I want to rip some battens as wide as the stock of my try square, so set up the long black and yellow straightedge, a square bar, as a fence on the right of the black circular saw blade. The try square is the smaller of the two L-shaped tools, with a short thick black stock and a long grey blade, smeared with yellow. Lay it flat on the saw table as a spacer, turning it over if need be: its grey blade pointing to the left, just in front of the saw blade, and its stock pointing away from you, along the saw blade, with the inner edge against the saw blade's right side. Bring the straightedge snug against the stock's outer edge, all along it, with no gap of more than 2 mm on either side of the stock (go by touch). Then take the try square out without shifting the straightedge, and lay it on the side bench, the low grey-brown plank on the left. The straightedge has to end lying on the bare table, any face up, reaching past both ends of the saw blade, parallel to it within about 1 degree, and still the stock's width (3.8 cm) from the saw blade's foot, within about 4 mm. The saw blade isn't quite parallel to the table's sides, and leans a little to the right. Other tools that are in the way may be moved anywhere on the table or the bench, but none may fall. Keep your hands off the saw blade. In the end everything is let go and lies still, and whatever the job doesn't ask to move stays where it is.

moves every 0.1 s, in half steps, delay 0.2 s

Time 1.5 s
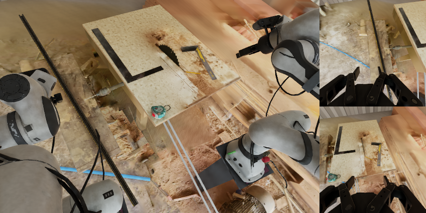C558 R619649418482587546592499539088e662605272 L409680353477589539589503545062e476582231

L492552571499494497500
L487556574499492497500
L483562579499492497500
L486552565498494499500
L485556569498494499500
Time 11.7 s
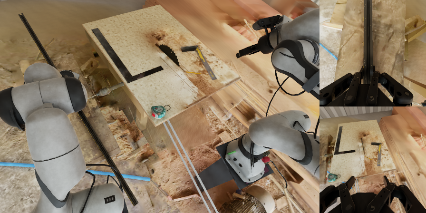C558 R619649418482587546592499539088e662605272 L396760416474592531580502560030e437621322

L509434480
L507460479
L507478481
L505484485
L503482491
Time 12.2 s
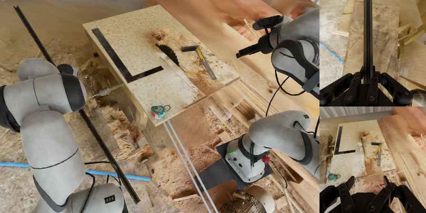C558 R619649418482587546592499539088e662605272 L397750415473591530579503561030e438613318

L501482496
L500484500
L500490500
hold
L500504500
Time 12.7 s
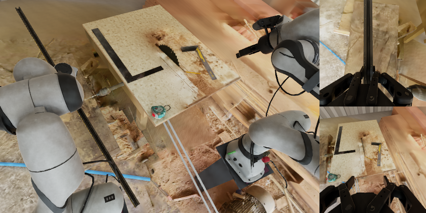C558 R619649418482587546592499539088e662605272 L397748414474592530580503560030e438611316

L499506502
L499506504
L499504504
L498504506
L498504506
L498504506
L498504506
L498504506
L504498506
L510494508498500499490
L526480511
L542464514496502499490
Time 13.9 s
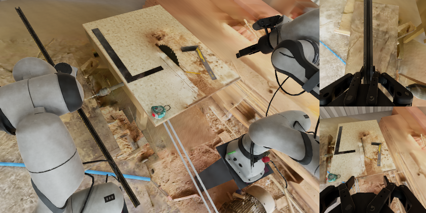C558 R619649418482587546592499539088e662605272 L397748414475592529580503560030e438610316

L561440519495504496490
L576420520492504497490
L586402520491504495490
L593392518491504495490
L596392516489504494490
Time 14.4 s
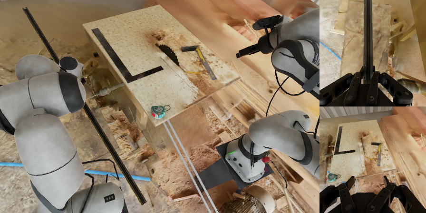C558 R619649418482587546592499539088e662605272 L409741418478594527581502559030e441607314

L598396515489504496490
L591414513491504497490
L586430515492504497490
L574448513494502498490
L573460515496502499490
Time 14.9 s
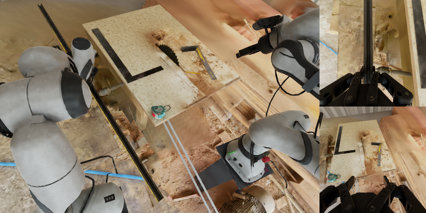C558 R619649418482587546592499539088e662605272 L429724422483596522582502557030e447600309

L574468517496502501490
L574470519
L579472521497500501490
L583476525498498499490
L583480525
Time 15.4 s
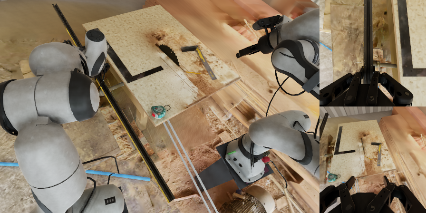C558 R619649418482587546592499539088e662605272 L445719425485597519585502553030e452598309

L584484527498498499490
L585488530
L584490533498498499490
L585496536
L586500538498498499490
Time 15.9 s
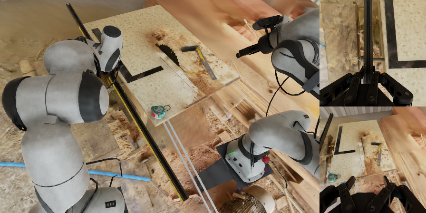C558 R619649418482587546592499539088e662605272 L462716427486597518586503551030e458599310

L584502540
L585506542
L585508542500496500490
L582510543500498500490
L584512544
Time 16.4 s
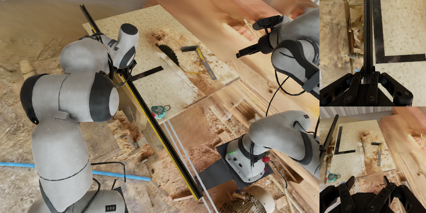C558 R619649418482587546592499539088e662605272 L480716431488598517587502549030e463602314

L583514546
L582516545502498501490
L583518546
L583518548
L581518547501498503490
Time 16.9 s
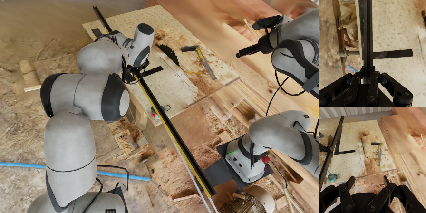C558 R619649418482587546592499539088e662605272 L497718435489598517589502546030e470609319

L580520549
L580524551503498503490
L570524548503496503490
L568534547505496504490
L564542548504496506490
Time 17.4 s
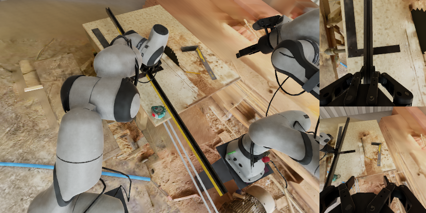C558 R619649418482587546592499539088e662605272 L515721440491598516590501544030e477617324

L544536543504496506490
L535542540506496506490
L525544538506496506490
L513536536506494508490
L508536532506494508490
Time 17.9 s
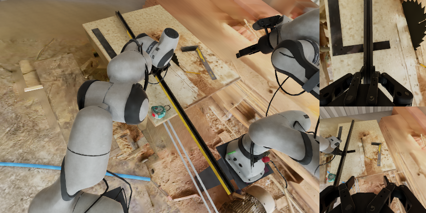C558 R619649418482587546592499539088e662605272 L527728442492598516590500543030e483627328

L502532530506494508490
L499530527507494509490
L496528524507494509490
L493526521506494508490
L493522521506494506490
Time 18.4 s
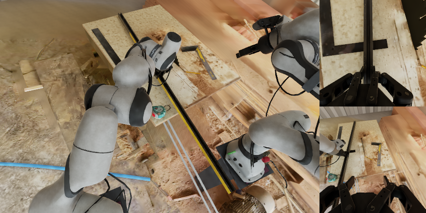C558 R619649418482587546592499539088e662605272 L530733444492598516590501543030e486634330

L491520520506496506490
L489518519506496506490
L489518519506496506490
L489516519508496507490
L489514519508496507490
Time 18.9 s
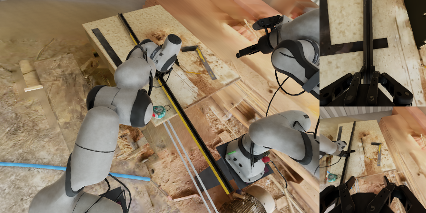C558 R619649418482587546592499539088e662605272 L530736444492598515590501543030e486636330

L488512521508496507490
L490510522508496507490
L490508522509496505490
L490508522509496505490
L490506522509496505490
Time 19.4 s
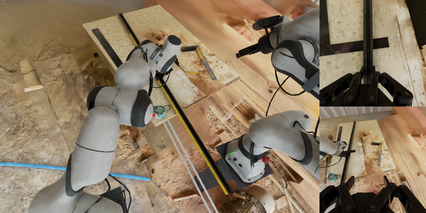C558 R619649418482587546592499539088e662605272 L530737444491598515590501543030e487637330

L492506518507496505490
L495504513505496504490
L499502508
L501502504
hold
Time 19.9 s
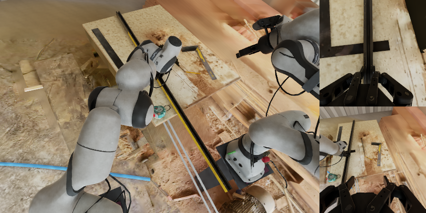C558 R619649418482587546592499539088e662605272 L529738446488598518589502545030e487638330

hold
hold
hold
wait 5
L499500497498500499523
L499500497498500499522
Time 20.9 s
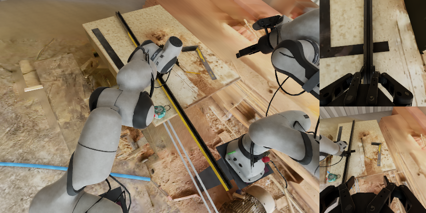C558 R619649418482587546592499539088e662605272 L529738447488597519589502545030e488639330

L499500497498500499523
L498504495498500499515
L497508490497500501506
L497508490
L497508490
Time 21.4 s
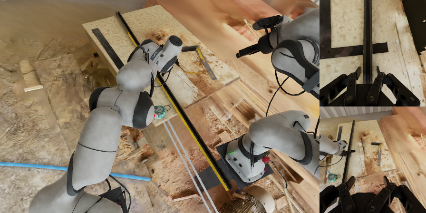C558 R619649418482587546592499539088e662605272 L529737448488597520589502545053e488639330

L497508490
L498508493
L499504496
hold
hold
hold
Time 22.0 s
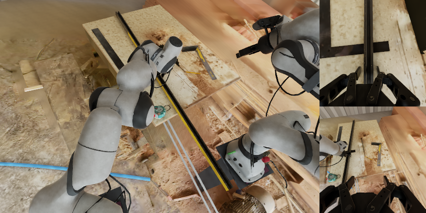C558 R619649418482587546592499539088e662605272 L529738447488598519589503545053e488638330

hold
L500494500
L500488500
L499464502
L499440502
L491414495500502500535
L485398488501502498535
L485412482499502497532
L470424460498502499523
L460436439496504499513
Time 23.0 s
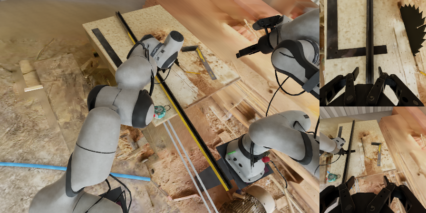C558 R619649418482587546592499539088e662605272 L527726448487597521589502546075e486632329

L455446429
R497506503498498499460 L449448421501504498500
R495512507499496497460 L447450416501506496500
R492518512497492497460 L443452408503506497500
R492516512499492497464 L456460419
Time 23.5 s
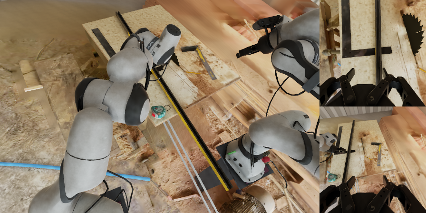C558 R619650418482587545592499539076e662604273 L519717441486597521589504546088e481618323

R486528523497486497473 L454458418
R479538531496482494483 L455456417503504497500
R474550539494476494492 L451454415505504498500
R477544534494480494500 L462460427505504498500
R475550542492478493500 L460458427505506498500
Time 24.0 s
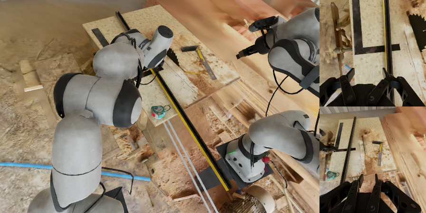C558 R617654420481589542589497546040e662600277 L508711430485596522589504545088e476603313

R473554548493474491500 L456456425505506498500
R470560555491470488500 L451452422507506498500
R475550548493476491500 L462458434505506498500
R474554550493476489500 L460454431505506498500
R473556554493472489500 L459454430505506498500
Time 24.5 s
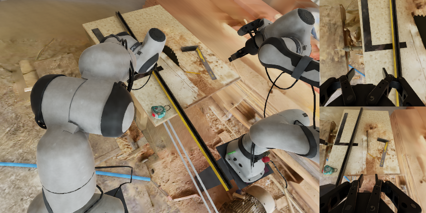C558 R613665426480592534581496558040e662591290 L498705419484596523589504545088e472593302

R471562558491470488500 L454450425508506496500
R477550549493476491500 L465458437508506496500
R475552553493476489500 L461454436507506498500
R472556556493474489500 L458454432507508498500
R469562559491470488500 L453450429507508498500
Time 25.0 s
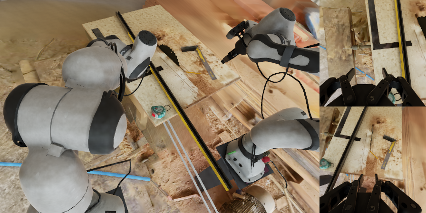C558 R609675433481595526572495570040e659583307 L489699409483595525589504545088e469585290

R474552550493476491500 L462456440508506496500
R473556554493476491500 L458454439507506498500
R470558555492474493500 L457452436507506498500
R465564558490470492500 L452450432509506499500
R470552551492476493500 L462456444510506497500
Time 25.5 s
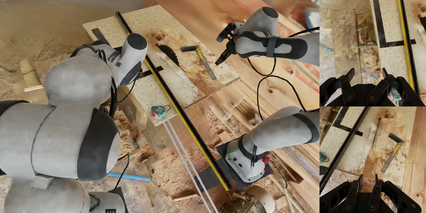C558 R605686439485597518559494580040e652578323 L480694399483595527590504544088e467580277

R468556555492476493500 L461454442510506497500
R468558556492474493500 L458452439509506499500
R464564560492472493500 L451448434509506499500
R472554550494478494500 L462454446509506499500
R471558551493478491500 L460452444509506499500
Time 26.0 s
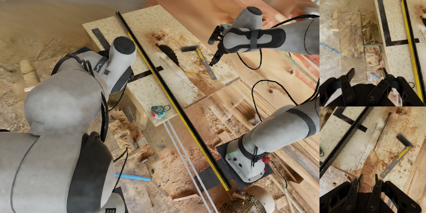C558 R600696446487599510545497589040e643578339 L470688388482594529590504544088e467577263

R471560553493476491500 L459452441509508499500
R468564556491472490500 L453450435509508499500
R473554548492478493500 L462456446509506499500
R472556545490476492500 L458454443509506499500
R468558544488474492500 L458452439508506501500
